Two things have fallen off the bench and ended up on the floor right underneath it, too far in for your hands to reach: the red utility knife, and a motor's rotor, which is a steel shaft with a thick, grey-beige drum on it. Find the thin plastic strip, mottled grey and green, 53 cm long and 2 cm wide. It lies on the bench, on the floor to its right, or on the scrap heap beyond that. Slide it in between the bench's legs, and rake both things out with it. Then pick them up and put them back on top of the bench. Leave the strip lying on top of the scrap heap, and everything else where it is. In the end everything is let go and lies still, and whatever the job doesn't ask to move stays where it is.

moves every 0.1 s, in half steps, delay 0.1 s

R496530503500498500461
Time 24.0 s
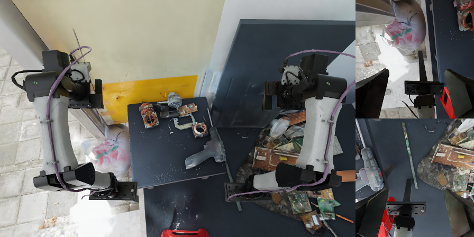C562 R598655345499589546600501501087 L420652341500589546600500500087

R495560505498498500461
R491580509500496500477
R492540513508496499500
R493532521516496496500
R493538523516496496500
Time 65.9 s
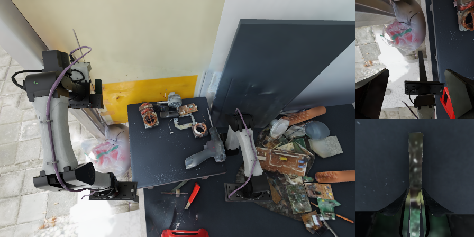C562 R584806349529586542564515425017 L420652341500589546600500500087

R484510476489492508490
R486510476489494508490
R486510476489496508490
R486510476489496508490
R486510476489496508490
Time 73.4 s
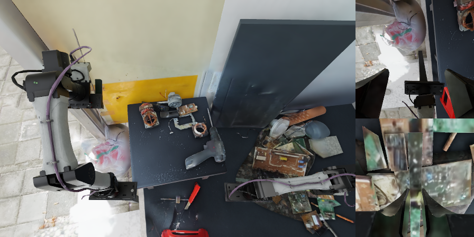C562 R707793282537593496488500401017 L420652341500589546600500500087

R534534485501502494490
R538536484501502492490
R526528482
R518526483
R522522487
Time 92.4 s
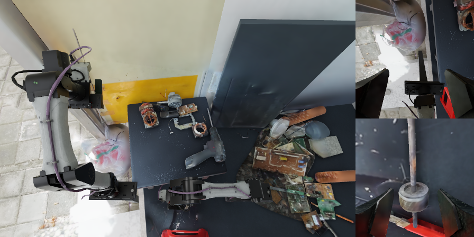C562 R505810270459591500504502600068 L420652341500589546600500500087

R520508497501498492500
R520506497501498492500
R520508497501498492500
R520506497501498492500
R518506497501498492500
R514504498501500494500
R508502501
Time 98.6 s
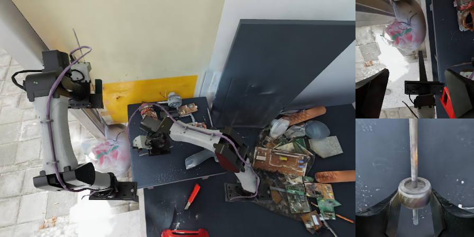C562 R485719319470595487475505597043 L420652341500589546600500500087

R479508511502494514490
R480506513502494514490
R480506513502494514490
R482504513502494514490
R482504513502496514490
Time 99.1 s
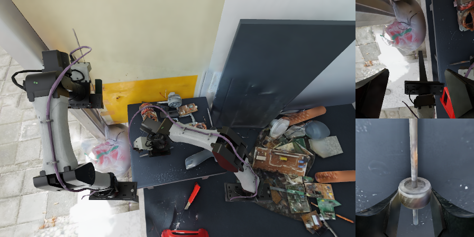C562 R484723319470595487475505597043 L420652341500589546600500500087

R481500511502496514490
R481496511502496514490
R481496511502496514490
R483496511502494512490
R483496509502494512490
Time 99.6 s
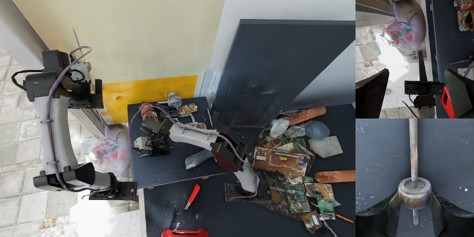C562 R484724319469594487475505597043 L420652341500589546600500500087

R483496511502496512490
R485496508501496510490
R491496505501496508490
R494496503
R498496500
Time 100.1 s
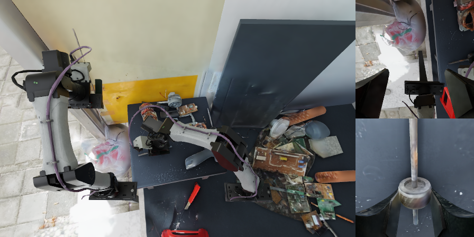C562 R482724320465593486473504596043 L420652341500589546600500500087

hold
R502496500
R502496500
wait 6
R502496500500500500520
R500496500500500500520
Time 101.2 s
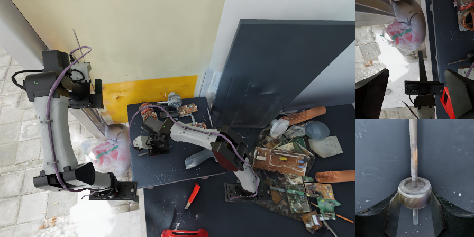C562 R482724320464592487472503596043 L420652341500589546600500500087

R500498500500500500518
R500496500
R500496500
R500496500
R500496500
R502452490
R507408477
R522406454502502498500
R534422432
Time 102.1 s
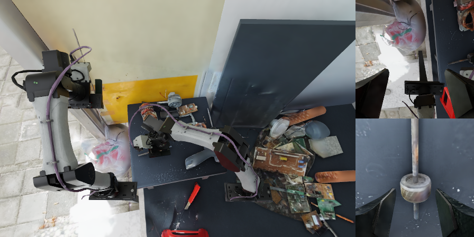C562 R482716320462592488472501596061 L420652341500589546600500500087

R545458423499504492500
R558500415498506484500
R561520420498510484500
R563524422500512486500
R540510445503510492500
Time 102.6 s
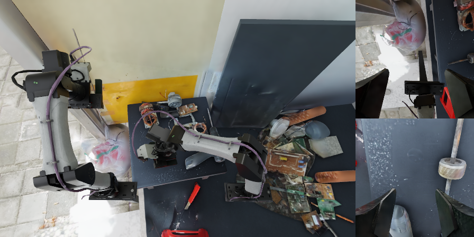C562 R494712303467593485471506596061 L420652341500589546600500500087

R525502452508510497500
R525504448508512499500
R541512433508510497500
R531508447506510497500
R525506452506512499500
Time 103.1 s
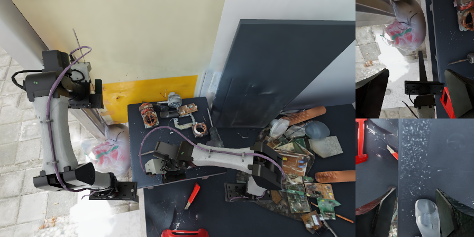C562 R502713289469594485472506596061 L420652341500589546600500500087

R527508450506512499500
R539512438508512497500
R529506449506510499500
R527508451506512499500
R529514449508512499500
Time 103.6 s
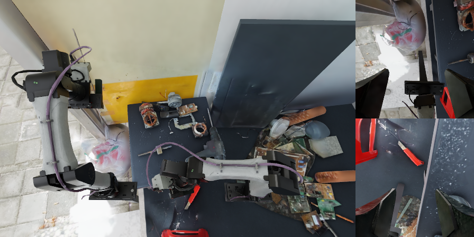C562 R509714278470594486473505596061 L420652341500589546600500500087

R540522440508512497500
R526516456506510497500
R521526465506510499500
R519538465506508501500
R525544462508506501500
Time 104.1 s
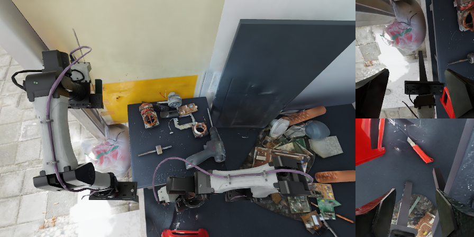C562 R516719267472595487473505596061 L420652341500589546600500500087

R517556465507500503500
R502564475507498505500
R497568482507498507500
R492580485507494505500
R491592491507490505500
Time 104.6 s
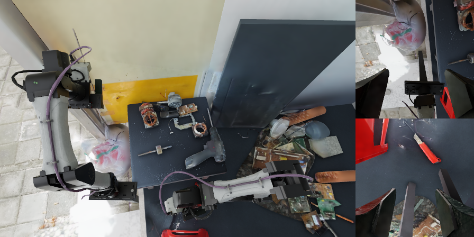C562 R521731260473595486467505594061 L420652341500589546600500500087

R487598496505488505500
R486574498505488505500
R481572495505486507500
R481578495503482508500
R491596493505478505500
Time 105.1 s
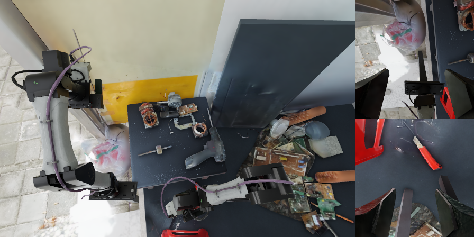C562 R521746260473595486462503592061 L420652341500589546600500500087

R497576492503482504500
R493574493503478504500
R491576495503476504500
R500584498504474499500
R505588505507470495500
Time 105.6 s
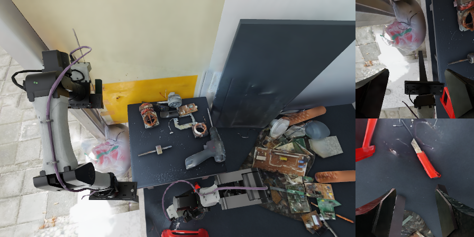C562 R523762261477596485451502587061 L420652341500589546600500500087

R504588512511466494500
R497570508510470497500
R500566516513466492500
R506568527518462487500
R508556525517470489500
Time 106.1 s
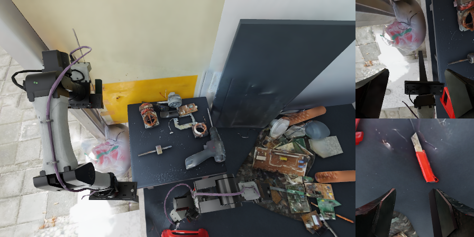C562 R524775262485598486435501576061 L420652341500589546600500500087

R521556533520470485500
R524554537520470485500
R524558541522470483500
R526544537520480485500
R525536533518482485500
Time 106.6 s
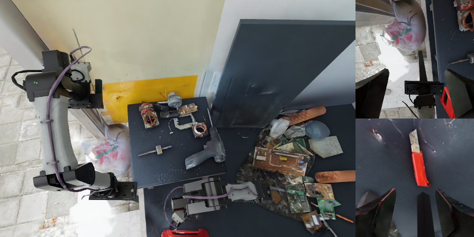C562 R526784266493599490423501564061 L420652341500589546600500500087

R527534532518484485500
R531538532518484483500
R539536533517486481500
R539532531517488481500
R537530531518490483500
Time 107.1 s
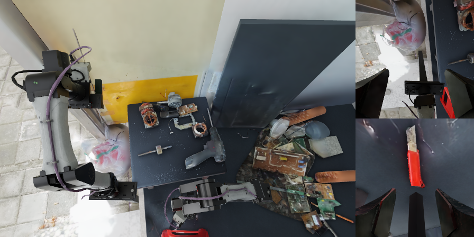C562 R525788268495600494418500557061 L420652341500589546600500500087

R539530531517490481500
R543528530517490481500
R540524526515492482500
R542518524513496482500
R539516520512498484500
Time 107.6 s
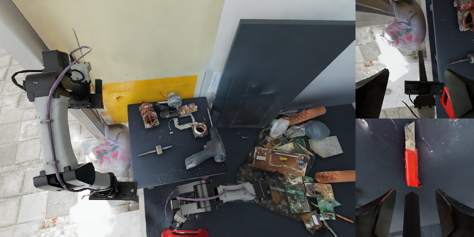C562 R525790269496600496415499553061 L420652341500589546600500500087

R541514520512498484500
R544514522512498482500
R543514520512500482500
R539512516510500484500
R526506512506500489500
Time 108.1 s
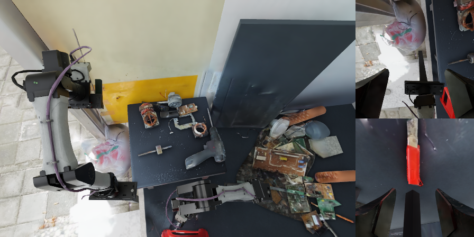C562 R529791271501600500415501552061 L420652341500589546600500500087

R513502506503500495500
R503500504
R500500500
hold
hold
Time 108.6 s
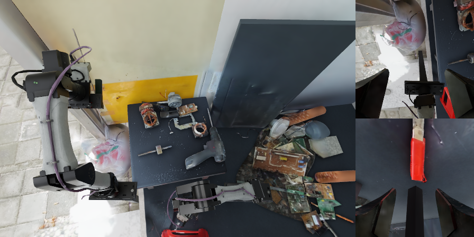C562 R530792272504600502415502552061 L420652341500589546600500500087

R504528512
R509556523500502500500
R507554521
R495554519499500506500
R476548514498498512500
R467542511498498516500
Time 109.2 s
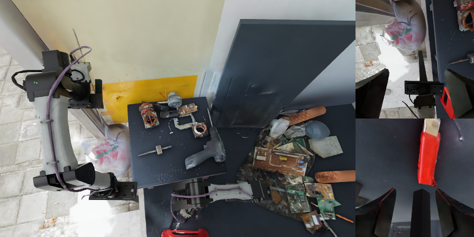C562 R536802276510599502416507554061 L420652341500589546600500500087

R477536509498500514500
R479532507498498512500
R477532507500498512500
R476522504500498512500
R478518503500498512500
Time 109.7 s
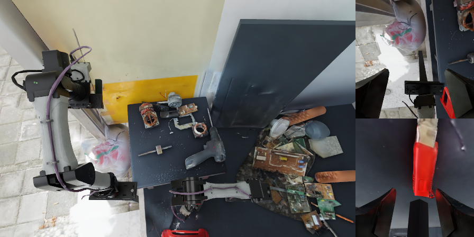C562 R536808279509600502416506554061 L420652341500589546600500500087

R480516503499500510500
R481520505499500510500
R482518505499500510500
R482518505499500510500
R482516505499498510500
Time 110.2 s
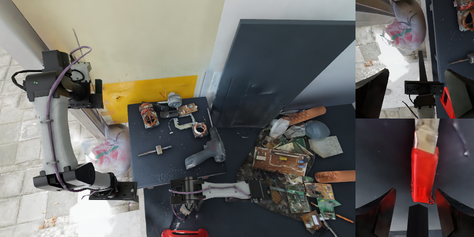C562 R537811279508600502416506554061 L420652341500589546600500500087

R480512503499498510500
R480506501499498510500
R478504499499500510500
R478502499499500510500
R480502499499500510500
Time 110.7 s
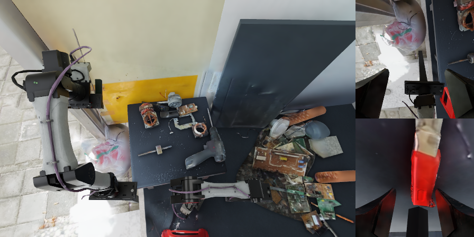C562 R537813280508600502416506553061 L420652341500589546600500500087

R482502499499500510500
R484502500499500508500
R488502500499500506500
R494500499
hold
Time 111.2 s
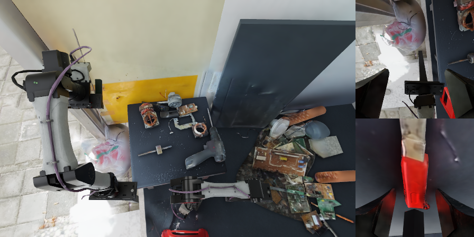C562 R534813280503600502415502553061 L420652341500589546600500500087

hold
hold
hold
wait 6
R504500499500500498460
R502500500500500500460
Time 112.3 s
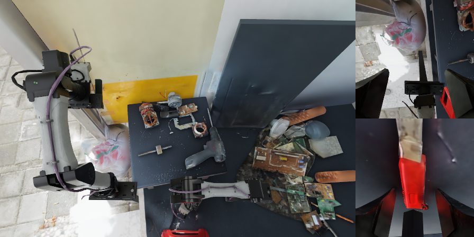C562 R533813280503600502415502553045 L420652341500589546600500500087

R504500499500500500460
R502500500500500500469
R502500500500500500469
R502500500500500500469
hold
hold
